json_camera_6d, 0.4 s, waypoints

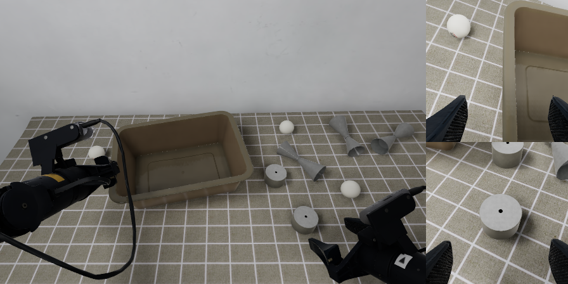R 218 167 476, -32 -3 95, 89 -35 29, 77. L -225 60 512, 6 -9 99, 94 -34 -9, 62. Camera 535, -3 -69 -72
{"right": {"position": [0.218, 0.167, 0.476], "rotation": [-0.320, -0.936, -0.144, 0.890, -0.349, 0.292], "gripper": 0.077}, "left": {"position": [-0.225, 0.060, 0.512], "rotation": [-0.348, -0.935, -0.069, 0.936, -0.342, -0.086], "gripper": 0.062}}

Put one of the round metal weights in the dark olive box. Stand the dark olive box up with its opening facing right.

{"right": {"position": [0.193, 0.161, 0.551], "rotation": [-0.320, -0.937, -0.143, 0.891, -0.349, 0.290], "gripper": 0.077}, "left": {"position": [-0.221, 0.053, 0.595], "rotation": [-0.342, -0.937, -0.070, 0.939, -0.338, -0.067], "gripper": 0.062}}
